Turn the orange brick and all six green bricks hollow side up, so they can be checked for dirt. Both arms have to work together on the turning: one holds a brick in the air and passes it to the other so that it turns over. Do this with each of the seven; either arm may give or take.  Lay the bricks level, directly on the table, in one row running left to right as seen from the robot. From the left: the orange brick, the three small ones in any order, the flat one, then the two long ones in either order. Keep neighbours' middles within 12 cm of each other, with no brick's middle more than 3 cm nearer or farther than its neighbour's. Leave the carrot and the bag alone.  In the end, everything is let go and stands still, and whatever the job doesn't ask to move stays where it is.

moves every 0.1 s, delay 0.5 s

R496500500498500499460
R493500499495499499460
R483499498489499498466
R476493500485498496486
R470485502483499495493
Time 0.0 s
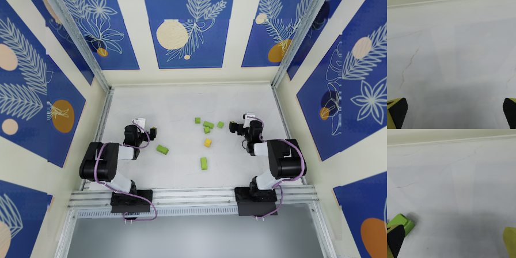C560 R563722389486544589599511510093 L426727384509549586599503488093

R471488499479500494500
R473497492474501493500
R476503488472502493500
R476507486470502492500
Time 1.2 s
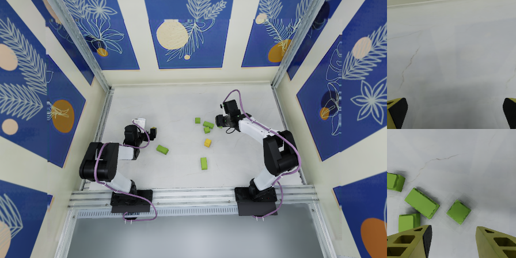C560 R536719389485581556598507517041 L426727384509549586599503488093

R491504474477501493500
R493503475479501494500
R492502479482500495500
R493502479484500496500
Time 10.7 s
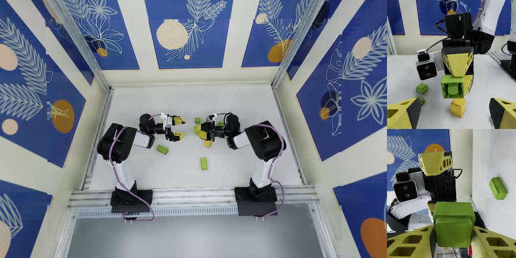C560 R497704362400505502505600493031 L486699364600500501501499400067

R499492500503499502490
R499494501
R499495502
R499497502
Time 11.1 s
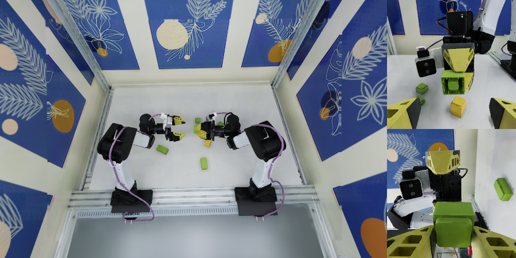C560 R497702362400503501503600495031 L486699364600500501501499400067

R499498502
R499498502
R500498501
R500499501
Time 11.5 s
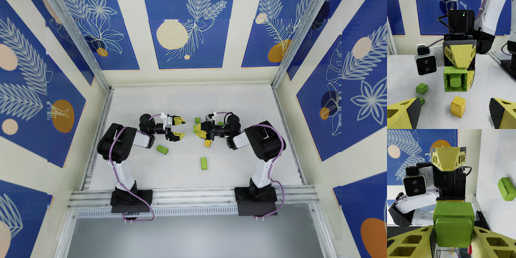C560 R496701361400501500501600497031 L486699364600500501501499400067

hold
hold
L504501500
L507501500
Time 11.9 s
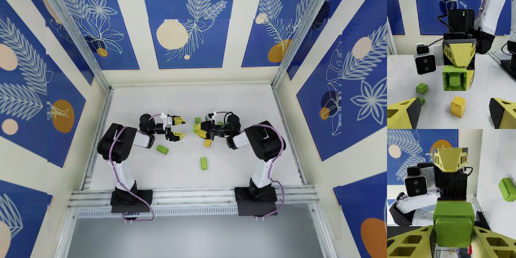C560 R496700362400501500501600498031 L486699364600500501501499400067

L515502500
L519501503
L518500505
L515499507500497500500
L512499508499497500500
L512500508499497501500
L511501508499497501500
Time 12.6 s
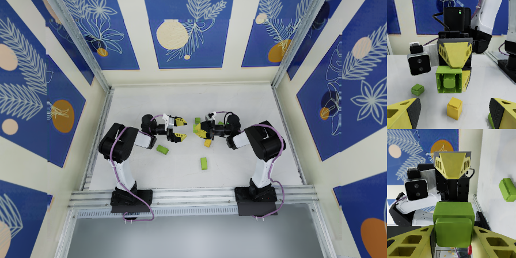C560 R496700362400501500501600498031 L489700362600500498498498400067

L510502507499497501500
L506503507499497501500
L506503507498497501500
L507502507499497501500
